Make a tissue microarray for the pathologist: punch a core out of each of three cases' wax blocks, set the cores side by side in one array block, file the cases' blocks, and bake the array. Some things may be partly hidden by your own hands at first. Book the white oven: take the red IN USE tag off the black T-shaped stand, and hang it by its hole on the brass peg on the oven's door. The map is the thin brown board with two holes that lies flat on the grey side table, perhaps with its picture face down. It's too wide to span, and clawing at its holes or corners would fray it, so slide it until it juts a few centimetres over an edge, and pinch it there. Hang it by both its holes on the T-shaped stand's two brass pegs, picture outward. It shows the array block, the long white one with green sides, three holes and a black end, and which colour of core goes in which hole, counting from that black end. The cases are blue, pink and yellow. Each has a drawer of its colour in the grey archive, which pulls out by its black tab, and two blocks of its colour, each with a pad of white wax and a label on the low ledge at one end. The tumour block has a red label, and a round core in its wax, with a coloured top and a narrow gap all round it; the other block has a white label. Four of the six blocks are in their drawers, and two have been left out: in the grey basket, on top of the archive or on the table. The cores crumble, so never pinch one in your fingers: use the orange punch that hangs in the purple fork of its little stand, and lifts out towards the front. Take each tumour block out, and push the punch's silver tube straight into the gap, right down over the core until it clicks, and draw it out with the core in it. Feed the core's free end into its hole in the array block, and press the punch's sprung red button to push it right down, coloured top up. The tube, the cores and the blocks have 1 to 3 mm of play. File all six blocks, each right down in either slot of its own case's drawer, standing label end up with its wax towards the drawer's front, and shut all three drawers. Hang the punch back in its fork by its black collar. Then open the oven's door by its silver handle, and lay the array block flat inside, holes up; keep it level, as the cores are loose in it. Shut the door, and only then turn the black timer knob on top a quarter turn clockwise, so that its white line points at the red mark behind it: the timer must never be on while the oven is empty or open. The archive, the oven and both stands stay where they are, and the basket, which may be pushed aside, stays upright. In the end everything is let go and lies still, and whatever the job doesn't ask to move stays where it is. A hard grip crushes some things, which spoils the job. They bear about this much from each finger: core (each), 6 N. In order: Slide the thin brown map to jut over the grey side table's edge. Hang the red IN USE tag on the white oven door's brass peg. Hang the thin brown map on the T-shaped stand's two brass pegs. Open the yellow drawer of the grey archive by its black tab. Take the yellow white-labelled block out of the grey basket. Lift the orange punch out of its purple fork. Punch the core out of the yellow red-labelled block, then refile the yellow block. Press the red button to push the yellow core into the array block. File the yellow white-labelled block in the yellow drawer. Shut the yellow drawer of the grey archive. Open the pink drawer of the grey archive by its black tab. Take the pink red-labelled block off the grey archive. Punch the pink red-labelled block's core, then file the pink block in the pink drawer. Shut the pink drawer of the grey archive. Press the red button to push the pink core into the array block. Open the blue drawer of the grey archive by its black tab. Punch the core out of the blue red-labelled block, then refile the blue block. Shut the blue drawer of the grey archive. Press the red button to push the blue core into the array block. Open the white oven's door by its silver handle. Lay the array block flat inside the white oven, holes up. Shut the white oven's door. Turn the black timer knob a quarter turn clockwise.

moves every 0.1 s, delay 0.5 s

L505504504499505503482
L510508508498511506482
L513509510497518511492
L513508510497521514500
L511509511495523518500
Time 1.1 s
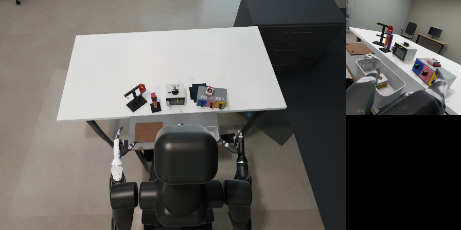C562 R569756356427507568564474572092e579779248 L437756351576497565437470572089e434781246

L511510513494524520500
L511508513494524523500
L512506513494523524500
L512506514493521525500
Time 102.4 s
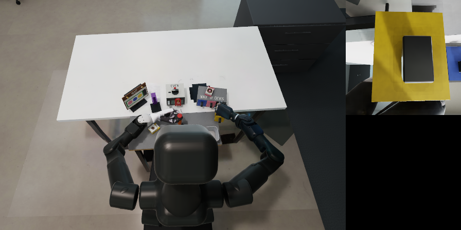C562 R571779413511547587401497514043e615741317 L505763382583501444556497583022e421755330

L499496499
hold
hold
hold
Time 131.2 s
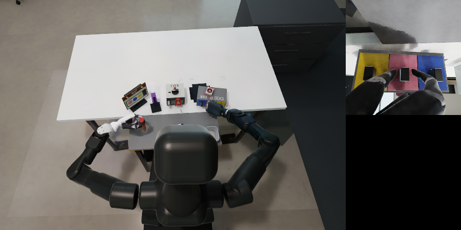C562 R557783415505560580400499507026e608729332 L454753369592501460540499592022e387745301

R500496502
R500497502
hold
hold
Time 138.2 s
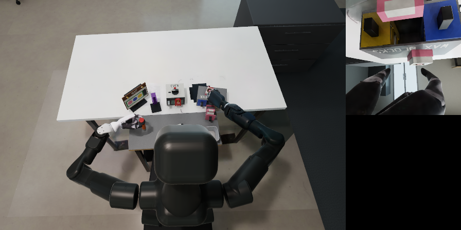C562 R560762422525552582406494533054e611723331 L454753369592501460540499592022e387745301

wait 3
R493500505
R486501510
R481503514
R480504516
R486503510
R492505509
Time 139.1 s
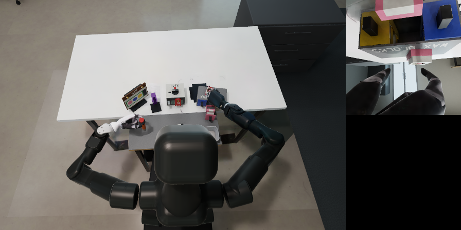C562 R560762423525551582406494533054e610723332 L454753369592501460540499592022e387745301

R498507510
R502509511
R501508509
R500506507
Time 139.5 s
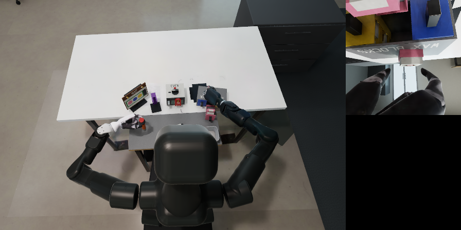C562 R555763427526551582406494533054e605724336 L454753369592501460540499592022e387745301

R500505506
R500504506
R501505506
R501505506
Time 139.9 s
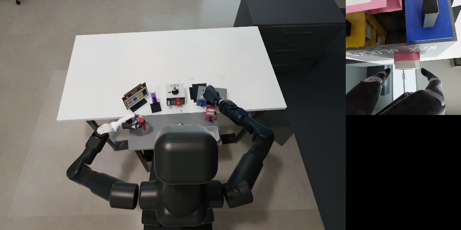C562 R554766431525551582406494533054e602726338 L454753369592501460540499592022e387745301

R500504504
R499502501
hold
hold
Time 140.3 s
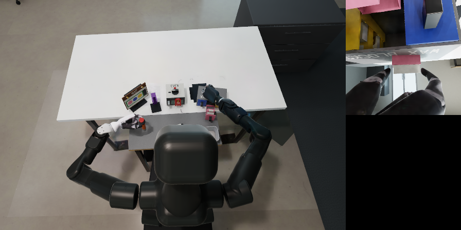C562 R555767434525551582406494533054e599727339 L454753369592501460540499592022e387745301

hold
R501500500500500500460
R501500500500500500460
R501501500499500500466
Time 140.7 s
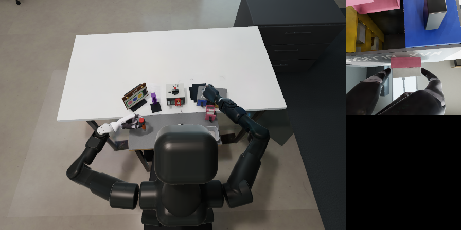C562 R555768435525551582406494533054e598727340 L454753369592501460540499592022e387745301

R501500500500500500466
R500500500500500500466
hold
R501489500
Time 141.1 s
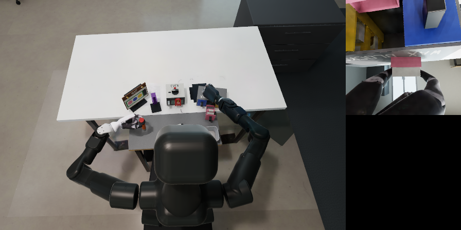C562 R555768435525551583406493532040e598727340 L454753369592501460540499592022e387745301

R502478500500501501490
R493480489499500499490
R486483480499499498490
R471489468498497497490
R463492461497496495490
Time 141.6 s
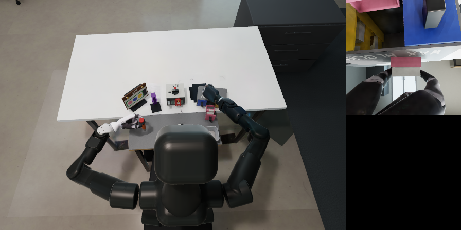C562 R555768435525551582406494532040e598727340 L454753369592501460540499592022e387745301

R454494458497494495490 L495498500
R449494459497494496490 L490496499
R448497460498494497490 L487494499
R444499460499494497490 L485494499
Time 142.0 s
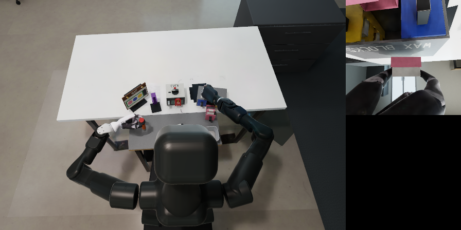C562 R551764429526552581405498532040e601724339 L454753369592501460540499592022e387745301

R443502460500495498490 L485494499
R441503462501495500490 L485494499
R439506462501495502490 L490496499
R439509462502497503490 L495498499
